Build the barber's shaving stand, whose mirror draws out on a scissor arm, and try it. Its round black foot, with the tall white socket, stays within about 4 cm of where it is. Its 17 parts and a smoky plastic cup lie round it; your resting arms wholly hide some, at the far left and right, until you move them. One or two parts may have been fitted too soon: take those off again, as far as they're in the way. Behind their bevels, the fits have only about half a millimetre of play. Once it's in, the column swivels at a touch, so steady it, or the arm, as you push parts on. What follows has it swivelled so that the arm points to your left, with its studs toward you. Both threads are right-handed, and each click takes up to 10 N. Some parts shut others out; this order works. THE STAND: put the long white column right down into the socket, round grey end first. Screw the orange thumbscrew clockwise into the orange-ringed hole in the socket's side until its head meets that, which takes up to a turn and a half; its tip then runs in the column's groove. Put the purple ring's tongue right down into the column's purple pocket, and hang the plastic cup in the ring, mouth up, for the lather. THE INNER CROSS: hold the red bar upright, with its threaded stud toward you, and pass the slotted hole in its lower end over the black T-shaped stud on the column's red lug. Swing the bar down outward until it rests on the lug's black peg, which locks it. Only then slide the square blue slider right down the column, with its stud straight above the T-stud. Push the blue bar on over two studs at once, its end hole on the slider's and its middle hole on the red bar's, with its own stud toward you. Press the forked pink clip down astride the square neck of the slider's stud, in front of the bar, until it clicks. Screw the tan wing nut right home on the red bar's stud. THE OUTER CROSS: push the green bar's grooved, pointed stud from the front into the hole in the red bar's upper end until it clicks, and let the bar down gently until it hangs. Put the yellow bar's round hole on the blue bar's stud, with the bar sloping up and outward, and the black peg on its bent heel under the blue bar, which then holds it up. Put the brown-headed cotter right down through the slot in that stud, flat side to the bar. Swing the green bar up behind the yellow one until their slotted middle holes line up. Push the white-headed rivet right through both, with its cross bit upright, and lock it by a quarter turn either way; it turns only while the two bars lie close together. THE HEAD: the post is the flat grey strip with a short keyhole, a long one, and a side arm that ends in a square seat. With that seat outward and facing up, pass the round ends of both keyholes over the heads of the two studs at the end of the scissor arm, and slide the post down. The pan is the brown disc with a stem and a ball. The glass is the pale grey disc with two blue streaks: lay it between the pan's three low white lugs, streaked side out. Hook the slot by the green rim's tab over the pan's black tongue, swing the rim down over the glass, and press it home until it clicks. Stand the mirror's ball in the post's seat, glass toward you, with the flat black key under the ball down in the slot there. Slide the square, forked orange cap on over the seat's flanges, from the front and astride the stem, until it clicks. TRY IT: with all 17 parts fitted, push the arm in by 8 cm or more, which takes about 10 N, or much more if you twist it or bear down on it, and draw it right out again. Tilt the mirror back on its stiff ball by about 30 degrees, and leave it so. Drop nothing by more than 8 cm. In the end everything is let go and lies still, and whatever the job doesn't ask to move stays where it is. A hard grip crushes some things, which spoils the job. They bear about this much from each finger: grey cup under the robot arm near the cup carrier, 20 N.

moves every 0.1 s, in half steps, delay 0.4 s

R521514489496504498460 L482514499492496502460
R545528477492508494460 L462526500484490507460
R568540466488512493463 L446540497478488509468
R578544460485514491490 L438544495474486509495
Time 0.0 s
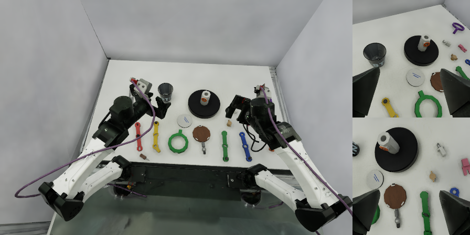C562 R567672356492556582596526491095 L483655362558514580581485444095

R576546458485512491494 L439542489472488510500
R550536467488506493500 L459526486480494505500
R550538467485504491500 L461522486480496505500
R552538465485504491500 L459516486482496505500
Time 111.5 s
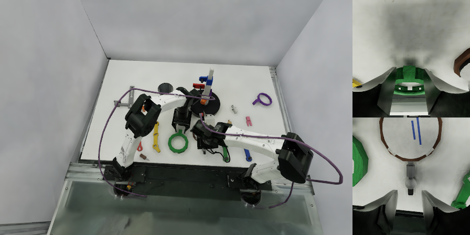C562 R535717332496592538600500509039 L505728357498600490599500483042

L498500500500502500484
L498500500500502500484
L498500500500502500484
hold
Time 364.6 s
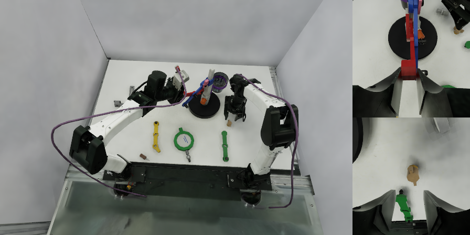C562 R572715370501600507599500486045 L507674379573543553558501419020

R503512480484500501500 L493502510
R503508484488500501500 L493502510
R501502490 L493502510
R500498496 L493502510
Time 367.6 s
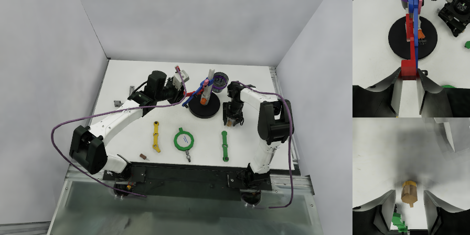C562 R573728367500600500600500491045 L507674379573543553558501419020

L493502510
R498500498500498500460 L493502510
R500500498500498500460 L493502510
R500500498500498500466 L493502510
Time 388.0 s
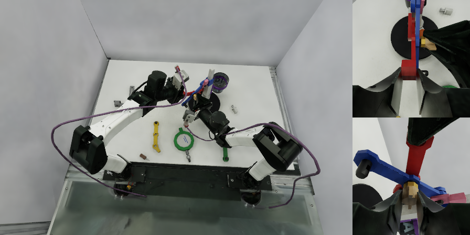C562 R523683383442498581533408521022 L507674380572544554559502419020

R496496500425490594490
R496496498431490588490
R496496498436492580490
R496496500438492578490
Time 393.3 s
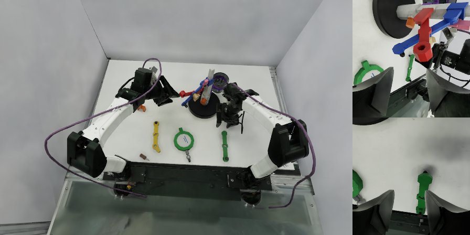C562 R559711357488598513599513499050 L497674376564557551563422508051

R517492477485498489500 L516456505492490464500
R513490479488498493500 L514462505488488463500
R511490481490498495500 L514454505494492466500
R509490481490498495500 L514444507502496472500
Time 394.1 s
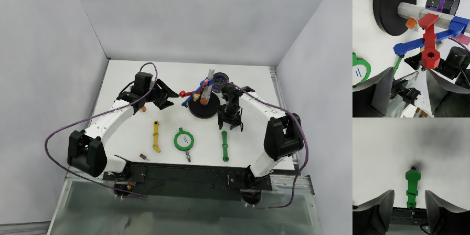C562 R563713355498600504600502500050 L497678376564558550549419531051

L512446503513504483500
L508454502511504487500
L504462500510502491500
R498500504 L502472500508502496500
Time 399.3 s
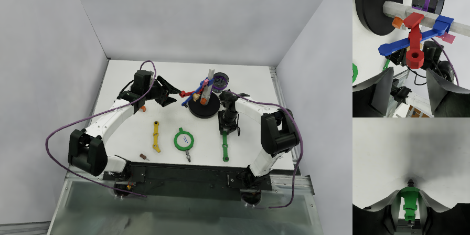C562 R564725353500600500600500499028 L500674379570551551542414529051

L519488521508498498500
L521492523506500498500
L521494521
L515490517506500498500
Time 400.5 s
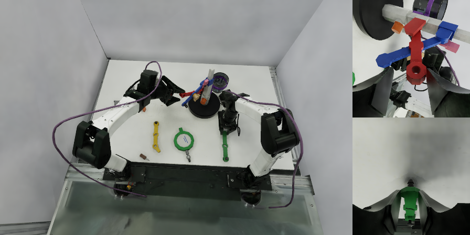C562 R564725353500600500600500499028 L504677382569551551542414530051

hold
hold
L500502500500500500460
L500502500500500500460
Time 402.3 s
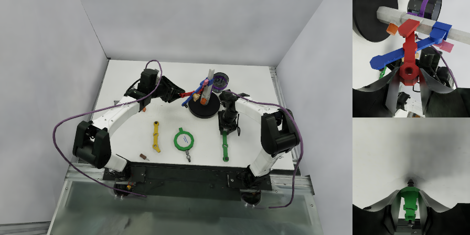C562 R564724353499600500600501499028 L505675383570549552541413527029

R475446481508504504490
R456444500521506509490
R439438519533510512490
R451456523529510510490
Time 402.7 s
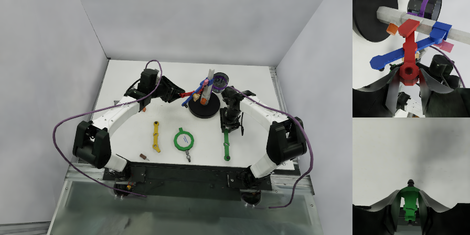C562 R563713351498600505600502499028 L505675383570549552541413527029

R448462533533512512490 L496502506500504500490
R446462545537516512490 L493502512500510500490
R456468542533514510490 L493502512498510500490
R447458547539514512490 L493502518500520502490
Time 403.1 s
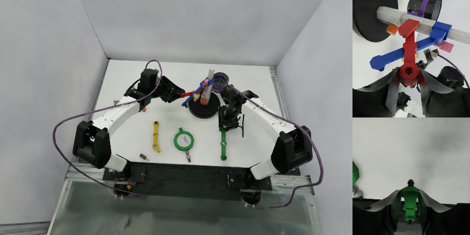C562 R557705350493599515600507498028 L505675383570549552541413527029

R443450555543516514490 L491502525500524502490
R451458553539514512490 L491502523500522504490
R443448557543514514490 L493504522502524502490
R441442563547516515490 L491502523502526504490
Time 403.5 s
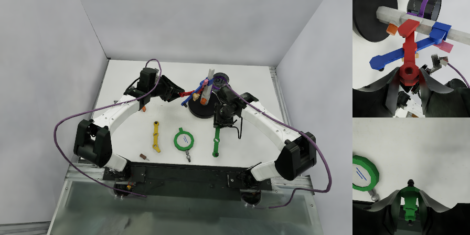C562 R549700352488595528599513496028 L505675384572548550540412526029

R451448557541516514490 L491502521502522504490
R441440559547514517490 L493504522502524504490
R440434565551518519490 L493504522502526504490
R449442559545516516490 L493502520502522504490
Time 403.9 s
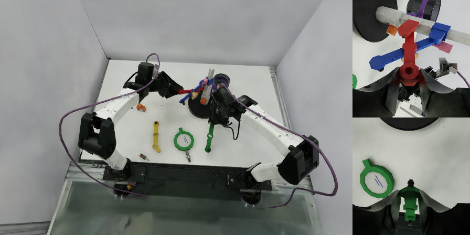C562 R543696355485590540598519495028 L503675388576548544542412524029

R441440559547516517490 L493504522502524504490
R440436565551518519490 L493504524504526504490
R451446559543518516490 L495504520502520504490
R441444559547518517490 L493504522502522502490
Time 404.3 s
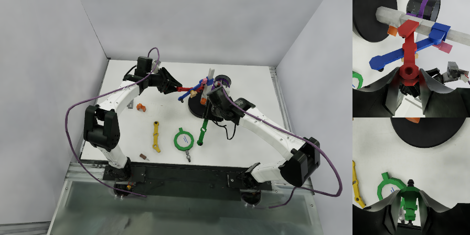C562 R535689360482580557596526494028 L502675392581548534545412519029

R439446563549520519490 L495504522502526502490
R430448570557522521490 L496504528502530504490
R420454571559522523490 L496504530502534502490
R428470570555524521490 L497504524500534502490
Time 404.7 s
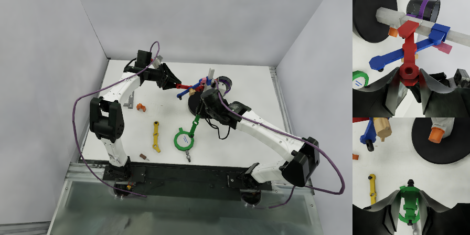C562 R527683365479567571594533496028 L501675397584548526546412514029

R436480568553524519490 L499504518498534502490
R445484561549522517490 L498504500494526500490
R451486555547520515490 L495504482490518501490
R459490546541518514490 L494506468488512501490
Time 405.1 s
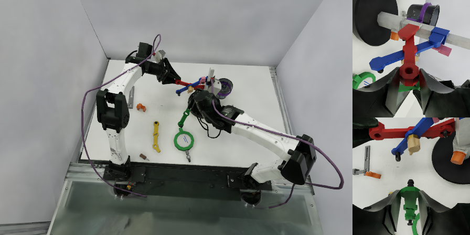C562 R516675371478547585591542500028 L501675404586549517548413506029

R466494540537516512490 L494504466486510501490
R474500539531514510490 L494504468486508501490
R480504539524512507490 L494504468486508501490
R488508533518510505490 L494504468484506501490
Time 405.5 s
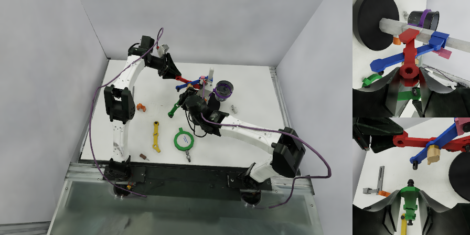C562 R507673378481527594587549504028 L502675409587549511549413497029

R494510530514508501490 L494504468484506501490
R498506530510508501490 L494504470484504501490
R500506530508506500490 L495504474484502501490
R502508532506506500490 L495504480488500501490
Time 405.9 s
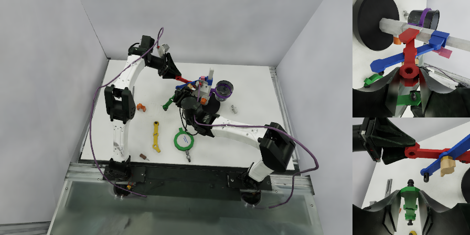C562 R502673383483515597585553507028 L502675409587548510549413495029

R504504536506506500490 L495504484490500501490
R500500538506506502490 L497504488492500500490
R496496532506504502490 L497504490494500500490
R493496526506502502490 L498504492
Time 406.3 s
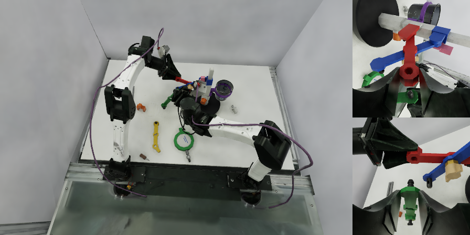C562 R501673385484512598585553508028 L502675407587549507549413496029

R495496520 L498504494
R495498518 L498504496
R495498518 L500504494
R495498516506502502490 L500502494
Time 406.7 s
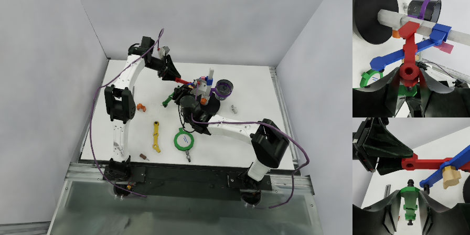C562 R502674387486512598585552506028 L501675406587549506549413498029

R495498514 L500502496
R497496510 L498504496
R498494504 L498502496
R500492502 L498502496
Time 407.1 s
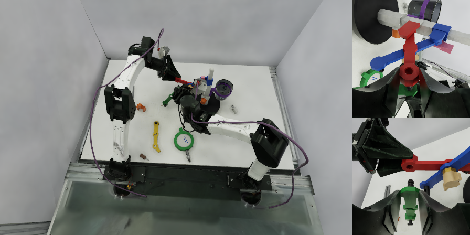C562 R502674388486511598585552506028 L501675406587549506549413498029

L500502496
L500502496
L500504496
L498502498
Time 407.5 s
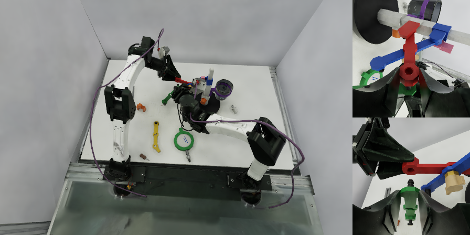C562 R501674390486510599585552507028 L501675406587549506549413498029

R500502504 L498502498
R501502510498502502490 L498502498
R501500514 L500502496
R501504516498504502490 L500502498
R499510516
R499514514496504500490
R498516508
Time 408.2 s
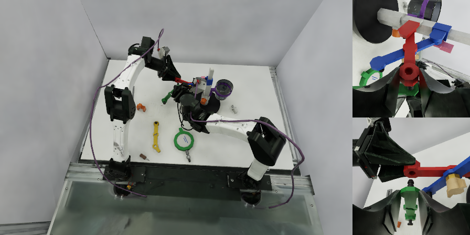C562 R501672391487508599584553507028 L501675406587549505549413499029

R500514504
R500514500
R500514500
R500514500
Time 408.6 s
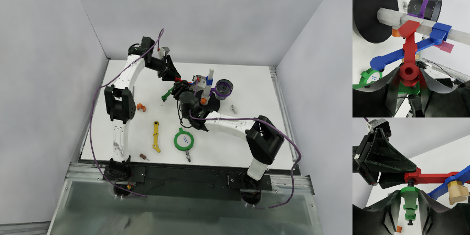C562 R501672393488508599584554506028 L501675405587549505549413499029

R500514500
R500514500
R502512498
R502506498
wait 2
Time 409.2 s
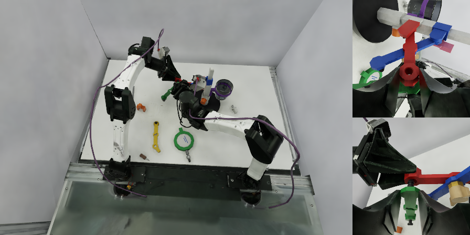C562 R501672394489508599584554505028 L501675405587549505549413499029

hold
hold
hold
hold
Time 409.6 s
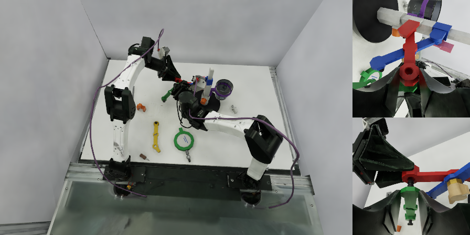C562 R501674394489510599584554504028 L501675405587549505549413499029

R502498502
R502498504
R502496508
R503496512502498500490
R501496516
R499496520
R497496522
R497498524
R499496524
R501498524
R505494522502502500490
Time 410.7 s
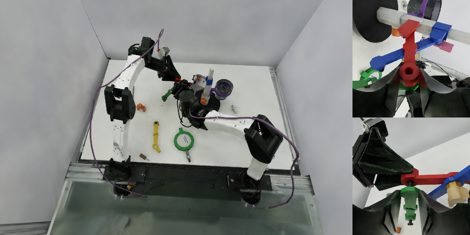C562 R501673395489509599584554504028 L501675405587549505549413499029

R511492521
R513490523504504502490
R513490521
R511492521
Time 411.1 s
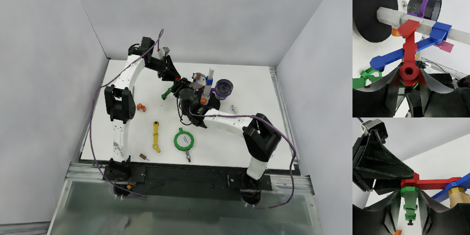C562 R501673397489509599584555504028 L501675405587549505549413499029

R511492521
R511492521
R513490519
R511492517
R511492515
R511492511
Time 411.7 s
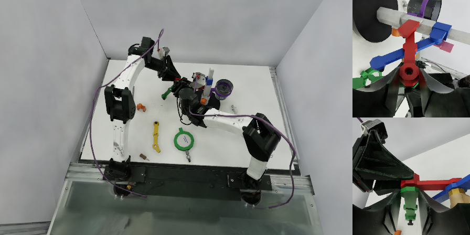C562 R501673398489510599584555504028 L501675405587549505549413499029

R511492509
R506496506502502500490
R502498502
R498500498500500500490
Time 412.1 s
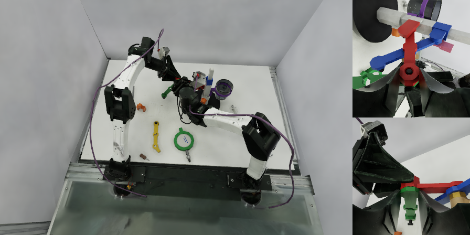C562 R501673399488509599583555505028 L501675405587549505549413499029

R496502498
R492504494500496498490
R489506491
R489506491
R490506493
R490506493
R490506493
R490506493
R490506493
R490506493
R492506492
R492506492
R492506492
R492504492
R492504492
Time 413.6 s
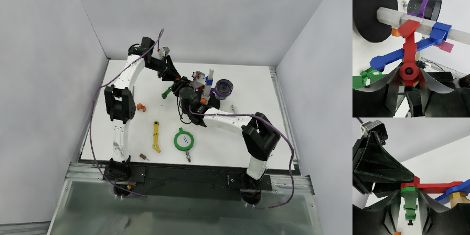C562 R501673399488509599584554505028 L501675405587549505549413499029

R494506494
R496506496
R496506496
R498504496
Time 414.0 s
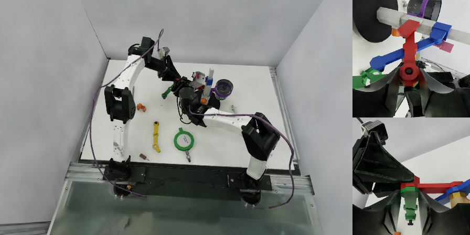C562 R501673399488509599584554505028 L501675405587549505549413499029

R498504496
R498506498
R498504498
R500504498
R500504498
R500504498
R500504498
R498504498
R500504498
R496506494498496498490
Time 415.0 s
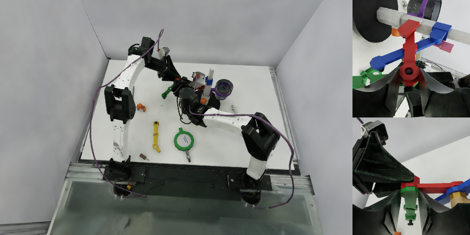C562 R501673399488508599584554505028 L501675405587549505549413499029

R489506491
R489506489
R489506489
R489506489
R489506489
R489506489
R489506491
R489506491498494498490
R491506490498494498490
R491506490
